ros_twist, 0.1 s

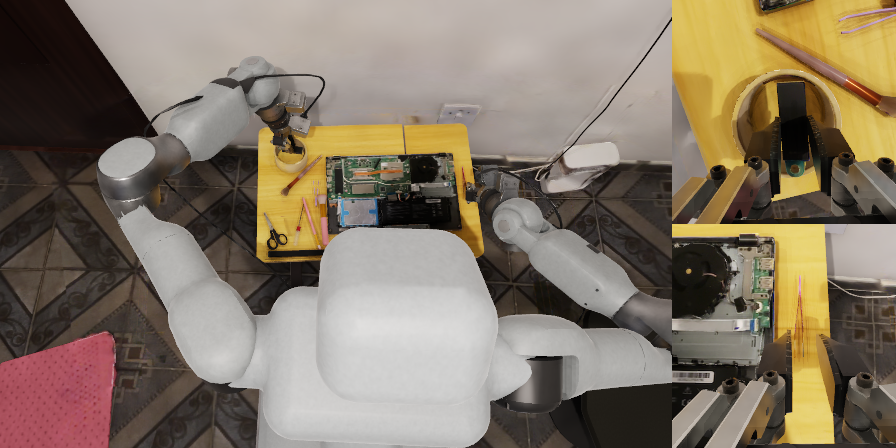R 469 -280 75, 57 6 -82, 9 -100 0, 19. L 553 200 79, -2 -14 -99, -99 13 0, 17. Camera -36 53 1285, 30 1 -95, 5 -100 0

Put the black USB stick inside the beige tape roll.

right_twist: {linear: {x: 0.000, y: 0.000, z: 0.000}, angular: {x: 0.00, y: 0.00, z: 0.00}}
right_gripper: {position: 0.020}
left_twist: {linear: {x: 0.022, y: -0.001, z: -0.001}, angular: {x: 0.01, y: -0.01, z: 0.11}}
left_gripper: {position: 0.000}
